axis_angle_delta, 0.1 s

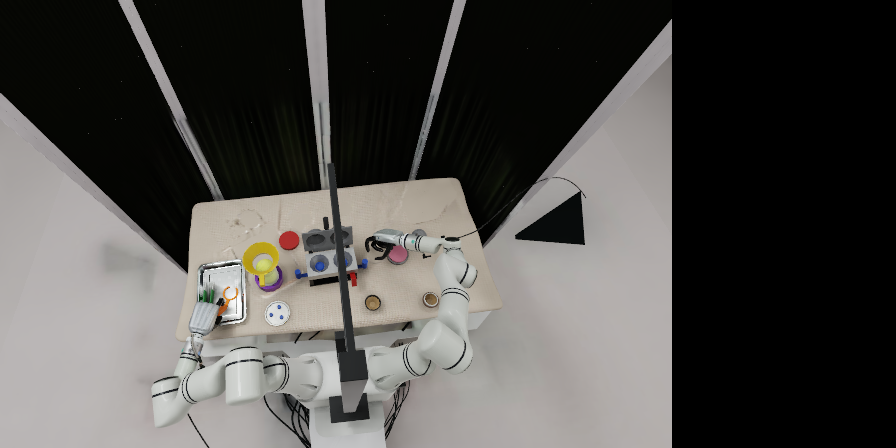R 446 -151 66, -46 70 -55, 83 56 2, 35, tips -17 88 122, -34 116 149, -43 76 115, -55 77 96, -72 81 90. L 287 422 48, 39 -41 -82, 81 -26 52, 36, tips 11 85 122, 31 115 152, 28 82 89, 43 83 79, 60 85 70. Camera -151 24 1340, 51 -3 -86, -9 -100 -2

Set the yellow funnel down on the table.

right position: 0.0 0.0 0.0; rotation: -0.34 0.39 0.85 0.1; gripper: 4.1; thumb: 0.0 0.1 -0.1; index: 0.0 0.0 0.0
left position: -0.3 0.0 0.5; rotation: -0.54 -0.79 0.31 0.1; gripper: 4.2; index: 0.0 0.0 0.0
